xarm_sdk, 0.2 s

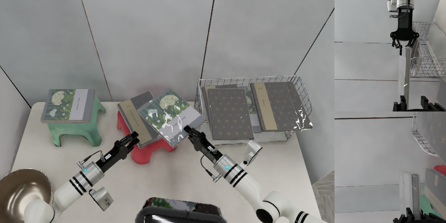R 417 -69 290, 75 66 0, 0 0 -100, 12. L 388 102 290, 71 -71 0, 0 0 -100, 35. Camera -2 3 1048, 54 -1 -84, -1 -100 0
right.set_servo_cartesian([416.6, -68.7, 290.2, -90.1, -0.2, -48.5])
right.set_gripper_position(171)
left.set_servo_cartesian([387.7, 101.6, 289.7, -90.2, 0.0, -135.1])
left.set_gripper_position(494)

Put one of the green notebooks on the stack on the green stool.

right.set_servo_cartesian([416.5, -55.7, 290.4, -90.0, 0.5, -47.1])
right.set_gripper_position(0)
left.set_servo_cartesian([387.6, 101.5, 289.6, -90.2, -0.1, -135.2])
left.set_gripper_position(488)
